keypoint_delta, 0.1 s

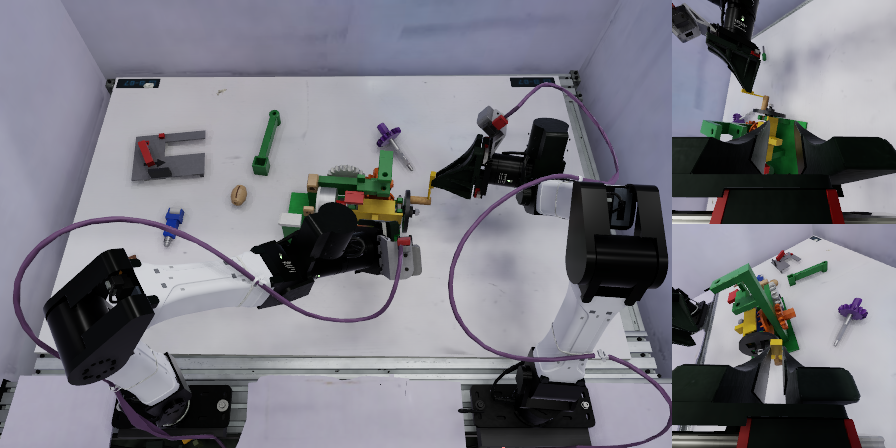R 176 818 550, -96 11 27, 29 34 89, 15. L 88 790 405, 85 38 36, 9 57 -82, 35. Camera 955, -2 88 48, 100 2 0

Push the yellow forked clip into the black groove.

R487477494500489486486474461 L500500500500503496500497504
